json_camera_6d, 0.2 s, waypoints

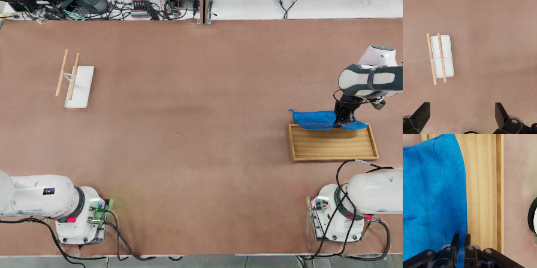R 585 -42 1031, -3 69 72, 0 72 -69, 9. L -463 -365 716, -1 35 94, 100 9 -3, 84. Camera 1049, 0 -33 -94
{"right": {"position": [0.585, -0.042, 1.031], "rotation": [1.000, 0.020, 0.019, -0.002, 0.722, -0.692], "gripper": 0.009}, "left": {"position": [-0.463, -0.365, 0.716], "rotation": [0.094, -0.931, 0.353, 0.996, 0.090, -0.026], "gripper": 0.084}}

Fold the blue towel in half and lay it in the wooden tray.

{"right": {"position": [0.592, 0.009, 1.008], "rotation": [1.000, -0.014, 0.003, 0.011, 0.651, -0.759], "gripper": 0.000}, "left": {"position": [-0.463, -0.365, 0.716], "rotation": [0.094, -0.931, 0.353, 0.996, 0.090, -0.026], "gripper": 0.084}}
